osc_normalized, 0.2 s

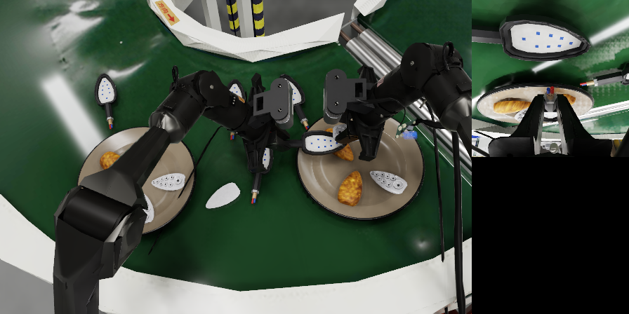R 431 -103 106, 11 44 -89, -99 7 -9, 32. L 431 -4 63, 6 -60 -80, 100 2 6, 14. Camera -12 -6 856, 46 10 -88, 4 -99 -10

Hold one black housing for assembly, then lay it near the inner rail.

[0.004, -0.011, -0.002, 0.002, 0.000, -0.018, 0.51, 0.011, 0.001, -0.001, 0.000, 0.000, 0.000, 1.00]
